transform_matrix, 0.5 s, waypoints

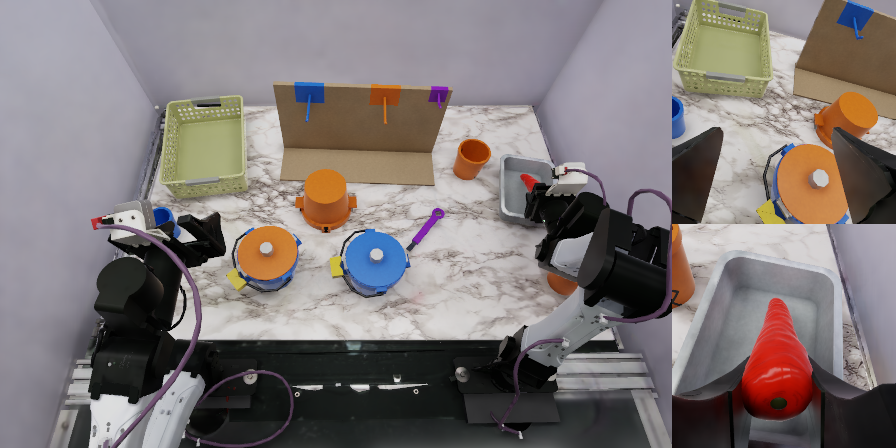R 398 -454 83, 96 -11 -24, -8 -99 13, 36. L 218 293 277, 100 2 -8, 4 -96 28, 89. Camera -109 44 852, 49 -1 -87, -1 -100 0
right matrix: 0.253 -0.078 0.964 0.398 0.107 -0.988 -0.108 -0.454 0.961 0.131 -0.242 0.083; gripper: 0.036
left matrix: 0.067 0.041 0.997 0.218 0.287 -0.958 0.020 0.293 0.956 0.285 -0.076 0.277; gripper: 0.089

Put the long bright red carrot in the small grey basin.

right matrix: 0.270 -0.116 0.956 0.398 0.103 -0.984 -0.149 -0.463 0.957 0.138 -0.254 0.075; gripper: 0.000
left matrix: 0.067 0.040 0.997 0.218 0.287 -0.958 0.019 0.293 0.956 0.285 -0.075 0.277
